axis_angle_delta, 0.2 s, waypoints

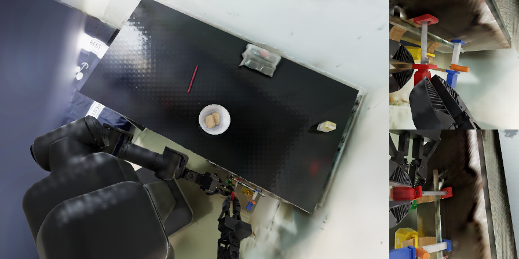R 314 -158 -108, 54 57 -61, 60 -78 -19, 20. L 331 -131 -152, 56 -71 -42, -79 -61 -2, 6. Camera 228 19 808, 11 19 -98, 87 -49 0

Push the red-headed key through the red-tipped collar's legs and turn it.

right position: 0.1 -0.2 0.0; rotation: 0.83 0.56 0.00 9.4; gripper: 0.0
left position: 0.0 -0.1 0.1; rotation: -0.85 -0.25 -0.46 0.2; gripper: 0.0
